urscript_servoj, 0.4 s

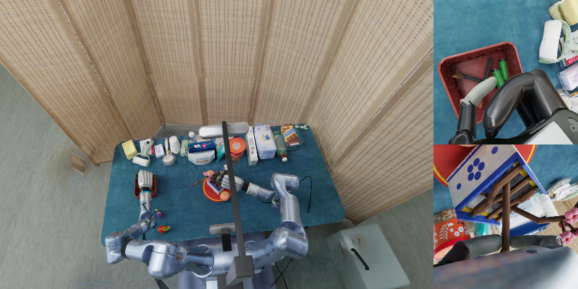R joints 72 -93 -29 -78 -80 99 -60, 408 -28 196, 67 34 -66, -9 92 39, 7, tips -7 96 109, -23 112 142, -32 80 99, -43 85 79, -59 88 69. L joints -18 -87 -30 -77 -112 -57 -102, 470 437 105, 36 27 -89, 93 -22 31, 26, tips 13 93 119, 34 123 143, 27 81 76, 46 85 70, 60 86 57. Camera -117 35 1324, 54 -3 -84, -8 -100 -2
servoj([1.2515, -1.6173, -0.4976, -1.3603, -1.3903, 1.7215, -1.0498]) # right
rq_move(237) # right
set_thumb([-0.007, 0.096, 0.109]) # right
set_index([-0.023, 0.112, 0.142]) # right
set_middle([-0.032, 0.080, 0.099]) # right
set_ring([-0.043, 0.085, 0.079]) # right
set_little([-0.059, 0.088, 0.069]) # right
servoj([-0.3118, -1.5262, -0.5175, -1.3444, -1.9462, -0.9987, -1.7815]) # left
rq_move(192) # left
set_thumb([0.013, 0.093, 0.119]) # left
set_index([0.034, 0.123, 0.143]) # left
set_middle([0.027, 0.081, 0.076]) # left
set_ring([0.046, 0.085, 0.070]) # left
set_little([0.060, 0.086, 0.057]) # left

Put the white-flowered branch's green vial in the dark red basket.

servoj([1.2164, -1.6637, -0.4882, -1.2865, -1.3877, 1.7249, -1.0050]) # right
rq_move(255) # right
set_thumb([-0.007, 0.096, 0.110]) # right
servoj([-0.3111, -1.5271, -0.5197, -1.3450, -1.9449, -0.9972, -1.7803]) # left
rq_move(177) # left
set_thumb([0.013, 0.094, 0.118]) # left
set_index([0.034, 0.122, 0.143]) # left
